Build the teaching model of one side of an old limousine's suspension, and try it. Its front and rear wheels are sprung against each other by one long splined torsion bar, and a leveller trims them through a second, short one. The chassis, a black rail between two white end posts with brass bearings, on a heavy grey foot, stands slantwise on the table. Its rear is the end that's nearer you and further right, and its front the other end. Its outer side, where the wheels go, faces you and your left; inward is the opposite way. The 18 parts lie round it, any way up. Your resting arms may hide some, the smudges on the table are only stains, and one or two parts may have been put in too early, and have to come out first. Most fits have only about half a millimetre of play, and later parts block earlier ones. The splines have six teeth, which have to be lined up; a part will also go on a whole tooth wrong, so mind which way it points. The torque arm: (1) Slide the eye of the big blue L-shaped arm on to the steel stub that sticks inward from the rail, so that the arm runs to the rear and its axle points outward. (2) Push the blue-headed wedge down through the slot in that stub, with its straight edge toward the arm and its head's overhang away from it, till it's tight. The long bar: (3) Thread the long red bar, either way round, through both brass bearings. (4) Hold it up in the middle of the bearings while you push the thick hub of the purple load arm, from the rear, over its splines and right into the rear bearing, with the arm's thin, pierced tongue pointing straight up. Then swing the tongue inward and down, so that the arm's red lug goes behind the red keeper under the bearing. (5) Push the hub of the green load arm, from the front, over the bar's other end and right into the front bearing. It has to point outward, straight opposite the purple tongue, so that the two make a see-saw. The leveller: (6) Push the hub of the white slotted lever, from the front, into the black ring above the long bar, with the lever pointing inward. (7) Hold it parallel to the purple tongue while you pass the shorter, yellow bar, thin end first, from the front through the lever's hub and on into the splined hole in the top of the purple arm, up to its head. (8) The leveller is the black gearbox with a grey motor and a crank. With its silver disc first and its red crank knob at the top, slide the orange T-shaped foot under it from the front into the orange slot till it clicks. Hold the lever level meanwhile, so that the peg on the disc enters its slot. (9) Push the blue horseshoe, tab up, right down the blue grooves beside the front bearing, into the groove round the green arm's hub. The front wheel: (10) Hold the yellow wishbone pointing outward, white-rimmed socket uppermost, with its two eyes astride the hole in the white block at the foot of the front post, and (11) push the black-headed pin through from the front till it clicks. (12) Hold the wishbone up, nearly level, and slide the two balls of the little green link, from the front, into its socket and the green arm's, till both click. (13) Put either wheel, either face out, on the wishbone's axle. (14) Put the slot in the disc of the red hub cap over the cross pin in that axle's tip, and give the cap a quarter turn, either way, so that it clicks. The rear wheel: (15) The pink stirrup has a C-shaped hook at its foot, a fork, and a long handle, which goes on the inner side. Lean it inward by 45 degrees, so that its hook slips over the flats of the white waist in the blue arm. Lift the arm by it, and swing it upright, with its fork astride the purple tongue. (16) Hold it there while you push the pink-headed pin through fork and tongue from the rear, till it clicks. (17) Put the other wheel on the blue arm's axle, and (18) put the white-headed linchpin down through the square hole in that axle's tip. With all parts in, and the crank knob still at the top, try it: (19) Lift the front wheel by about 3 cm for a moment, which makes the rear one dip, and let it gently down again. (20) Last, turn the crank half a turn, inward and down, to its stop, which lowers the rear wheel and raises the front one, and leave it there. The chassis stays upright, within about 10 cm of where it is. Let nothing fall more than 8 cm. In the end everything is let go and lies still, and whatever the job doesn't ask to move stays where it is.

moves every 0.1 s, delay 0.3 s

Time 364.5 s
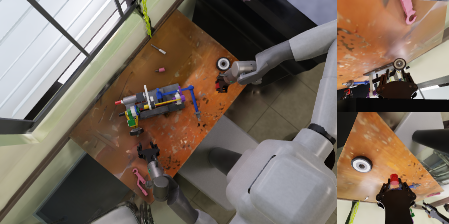C587 R555817294483598489509490401028e633712320 L479812234472577557405472491043e551783141

R484492486499496500490
R480492479498495500490
R475490474498493502490
R484494485499496501490
R483496484501494504490e481493499
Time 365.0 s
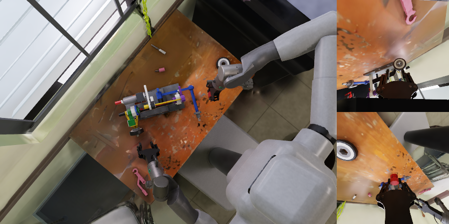C587 R545812283488597481515482403028e620710321 L479812234472577557405472491043e551783141

R477497479502491508490e477494498
R479497477502490507490
R479498478502490507490
R475498475503489509490
R481498478502491507490
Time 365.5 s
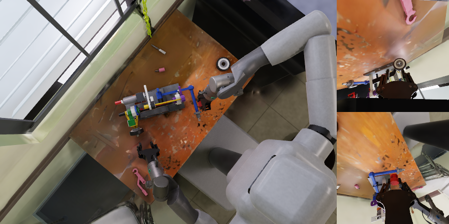C587 R535809273482596480529486405028e609709320 L479812234472577557405472491043e551783141

R481499479502491506490
R475500477503489507490
R476500478502490506490
R474502483503492502490
R469504486505493498490
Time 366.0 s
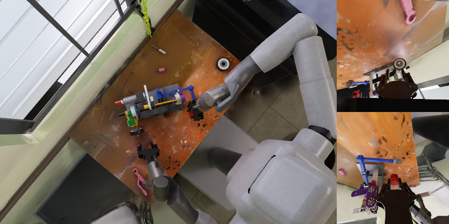C587 R523809262472594481548496412028e597710318 L479812234472577557405472491043e551783141

R465504486505492497490
R477502491503495498490
R481511495503498499490
R481522493502498498490
R482526491502497497490
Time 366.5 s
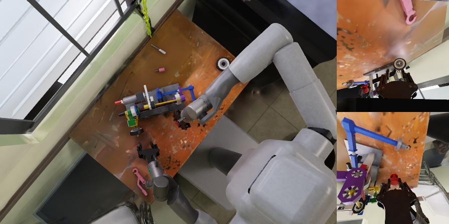C587 R510810255476595483559501419028e581712310 L479812234472577557405472491043e551783141

R488516495
R494515497
R497517499
R499517498
R498514498
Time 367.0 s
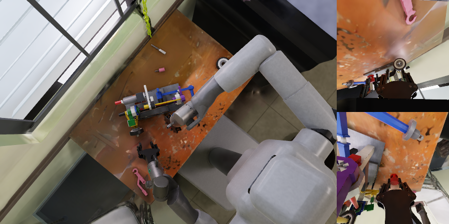C587 R502820252478596485561502421028e572716304 L479812234472577557405472491043e551783141

R499511498
R500508499
R500507499
R499508499
R500508499
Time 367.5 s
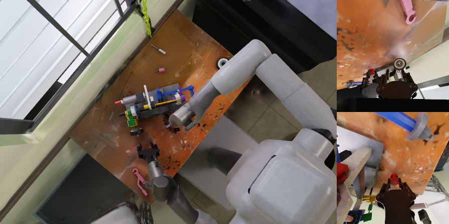C587 R502826252479597485561501421028e570719302 L479812234472577557405472491043e551783141

R500508500
R500505500
R500502499
hold
hold
